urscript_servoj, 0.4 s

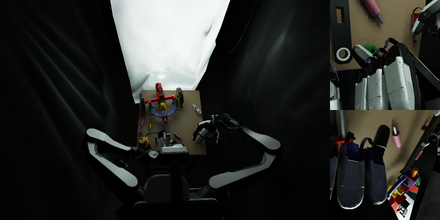R joints -32 -51 67 42 -39 -43, 308 -158 65, -32 94 -14, -51 -4 86, 65, tips 47 118 64, 48 28 72, 27 74 -2, 39 71 -18, 48 69 -36. L joints 38 -72 23 95 29 36, 275 1 44, 27 13 -95, 14 -98 -10, 20, tips 33 -101 64, 36 -44 71, 25 -74 9, 40 -72 -4, 57 -69 -15. Camera -100 38 1163, 49 -1 -87, 1 -100 1
servoj([-0.5630, -0.8955, 1.1777, 0.7328, -0.6890, -0.7570]) # right
rq_move(80) # right
set_thumb([0.047, 0.118, 0.064]) # right
set_index([0.048, 0.028, 0.072]) # right
set_middle([0.027, 0.074, -0.002]) # right
set_ring([0.039, 0.071, -0.018]) # right
set_little([0.048, 0.069, -0.036]) # right
servoj([0.6577, -1.2521, 0.4041, 1.6666, 0.5069, 0.6346]) # left
rq_move(203) # left
set_thumb([0.033, -0.101, 0.064]) # left
set_index([0.036, -0.044, 0.071]) # left
set_middle([0.025, -0.074, 0.009]) # left
set_ring([0.040, -0.072, -0.004]) # left
set_little([0.057, -0.069, -0.015]) # left

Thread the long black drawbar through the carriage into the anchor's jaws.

rq_move(66) # right
set_thumb([0.047, 0.117, 0.064]) # right
set_index([0.048, 0.029, 0.072]) # right
servoj([0.7716, -1.1812, 0.3841, 2.0820, 0.4582, 0.2627]) # left
rq_move(255) # left
